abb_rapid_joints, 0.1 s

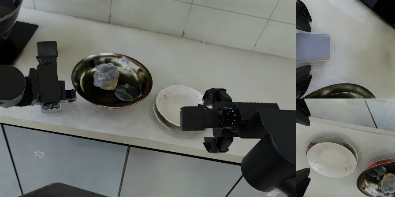R joints -115 -70 96 -134 -9 52 59, 512 -230 133, 59 14 -80, 78 18 60, 82. L joints -87 47 -83 -99 138 15 81, 591 218 16, 53 21 -82, 37 -93 0, 68. Camera -18 -27 708, 71 -5 -70, 9 -98 17
T_ROB_R: MoveAbsJ [-114.7,-69.9,96.2,-134.1,-8.6,51.6,58.5], vmax, fine, tool0;
T_ROB_R: g_MoveTo 82.0;
T_ROB_L: MoveAbsJ [-87.3,47.1,-82.6,-99.1,138.5,14.9,81.4], vmax, fine, tool0;
T_ROB_L: g_MoveTo 67.9;

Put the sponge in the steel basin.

T_ROB_L: MoveAbsJ [-90.4,47.3,-86.9,-99.6,139.7,13.0,79.9], vmax, fine, tool0;
T_ROB_L: g_MoveTo 25.7;
